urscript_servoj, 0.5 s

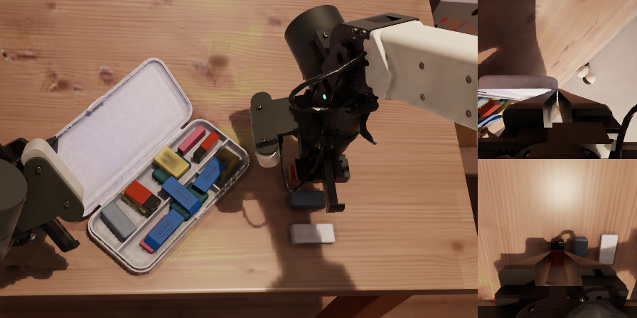R joints 18 108 66 -47 1 -72, 311 -201 24, 1 -1 -100, -100 -1 -1, 19. L joints -44 92 21 43 -22 34, 311 98 74, 84 -28 -45, 53 57 63, 2. Camera -22 4 696, 45 -16 -88, -6 -99 15
servoj([0.3108, 1.8866, 1.1564, -0.8202, 0.0182, -1.2607]) # right
rq_move(201) # right
servoj([-0.7699, 1.6088, 0.3718, 0.7448, -0.3902, 0.5899]) # left
rq_move(249) # left

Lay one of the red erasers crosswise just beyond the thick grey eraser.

servoj([0.3070, 1.9014, 1.1395, -0.7887, 0.0098, -1.2666]) # right
rq_move(157) # right
rq_move(255) # left
